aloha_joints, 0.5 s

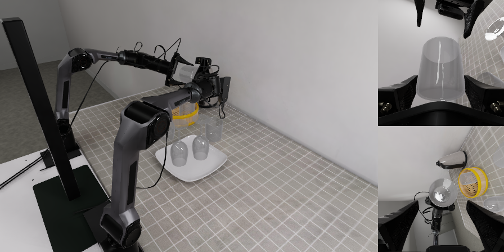R joints 13 105 -96 74 47 15, 465 -27 324, 48 83 -28, -25 -17 -95, 99. L joints -5 110 -89 -91 53 -16, 495 88 294, 51 -85 -14, -50 -16 -85, 76. Camera -98 -715 684, 50 67 -54, 80 -60 1
[-0.092, 1.913, -1.556, -1.596, 0.931, -0.287, 0.76, 0.231, 1.829, -1.677, 1.292, 0.814, 0.264, 0.99]

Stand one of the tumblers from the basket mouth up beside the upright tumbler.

[-0.092, 1.913, -1.556, -1.596, 0.931, -0.286, 0.71, 0.319, 1.953, -1.813, 1.257, 0.728, 0.321, 1.00]
